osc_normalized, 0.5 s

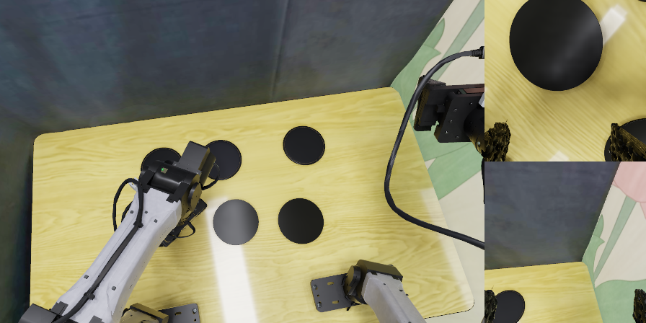R 260 -315 438, 84 -23 -48, -20 -97 12, 93. L 209 146 108, 0 23 -97, 60 -78 -18, 69. Camera 67 22 824, 33 -6 -94, -18 -98 0

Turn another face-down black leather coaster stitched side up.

[0.000, 0.000, 0.000, 0.000, 0.000, 0.000, -0.99, -0.052, 0.011, -0.187, -0.213, -0.038, 0.355, -0.49]
